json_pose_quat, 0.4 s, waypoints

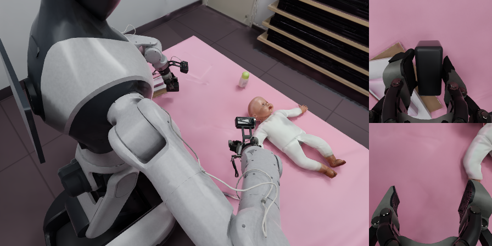R 363 -285 169, 47 57 -67, 78 -63 1, 90. L 379 214 85, 28 -19 -94, -56 -83 0, 35. Camera -83 -490 900, 36 47 -81, 79 -61 0
{"right": {"position": [0.363, -0.285, 0.169], "rotation": [0.172, -0.824, -0.396, -0.367], "gripper": 0.090}, "left": {"position": [0.379, 0.214, 0.085], "rotation": [0.050, 0.942, -0.288, 0.163], "gripper": 0.035}}

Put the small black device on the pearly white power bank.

{"left": {"position": [0.350, 0.307, 0.094], "rotation": [0.023, 0.975, -0.138, 0.172], "gripper": 0.011}}
